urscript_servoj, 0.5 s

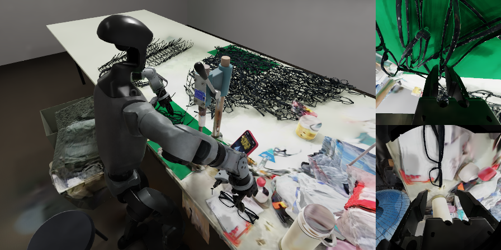R joints 74 -102 -48 -7 -7 2 37, 181 -401 78, 21 -29 -93, 97 18 17, 59. L joints -43 69 -31 -4 85 -67 -11, 257 162 27, 24 -35 -91, 37 89 -25, 11. Camera -157 -570 665, 43 62 -65, 82 -57 0
servoj([1.2913, -1.7871, -0.8337, -0.1178, -0.1169, 0.0264, 0.6383]) # right
rq_move(72) # right
servoj([-0.7480, 1.2082, -0.5418, -0.0775, 1.4901, -1.1738, -0.1875]) # left
rq_move(220) # left

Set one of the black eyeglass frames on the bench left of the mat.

rq_move(69) # right
servoj([-0.7584, 1.2059, -0.5478, -0.0775, 1.4912, -1.1741, -0.1770]) # left
rq_move(255) # left
